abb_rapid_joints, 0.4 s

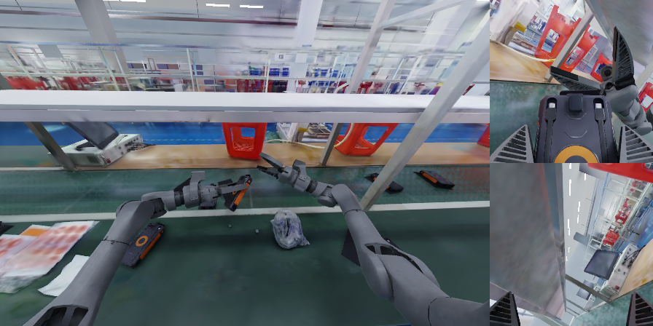R joints -32 -18 6 -71 55 -59 59, 610 -60 270, 43 87 23, 48 0 -88, 119. L joints 54 26 -4 -107 -43 46 -50, 518 40 197, 43 -90 -12, -72 -42 56, 94. Base. Camera 49 24 639, 83 -1 -56, -1 -100 2
T_ROB_R: MoveAbsJ [-31.5,-17.8,5.7,-71.3,55.4,-59.3,59.0], vmax, fine, tool0;
T_ROB_R: g_MoveTo 119.1;
T_ROB_L: MoveAbsJ [53.8,26.0,-4.5,-107.5,-42.8,46.0,-50.3], vmax, fine, tool0;
T_ROB_L: g_MoveTo 94.1;
Set_base [0.0,0.0,0.0];

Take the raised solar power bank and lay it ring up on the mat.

T_ROB_R: MoveAbsJ [-31.5,-17.9,5.4,-71.0,55.4,-59.3,59.0], vmax, fine, tool0;
T_ROB_R: g_MoveTo 119.9;
T_ROB_L: MoveAbsJ [62.5,42.1,-4.3,-127.9,-33.6,49.4,-49.4], vmax, fine, tool0;
T_ROB_L: g_MoveTo 52.8;
